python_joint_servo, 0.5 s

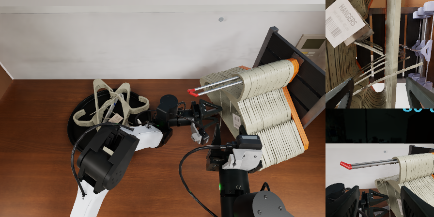R joints 56 37 30 23 58 -13, 243 -152 365, 99 -6 14, -6 -100 0, 52. L joints -34 134 84 50 50 91, 421 -184 174, 12 -99 1, 0 -1 -100, 66. Camera -7 -7 779, 60 2 -80, 1 -100 -1
right.servo_j([0.970, 0.651, 0.521, 0.397, 1.009, -0.227])
right.gripper.move(0.052)
left.servo_j([-0.585, 2.338, 1.467, 0.867, 0.866, 1.585])
left.gripper.move(0.066)

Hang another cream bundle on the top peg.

left.servo_j([-0.380, 2.129, 1.227, 0.735, 0.802, 1.270])
left.gripper.move(0.065)
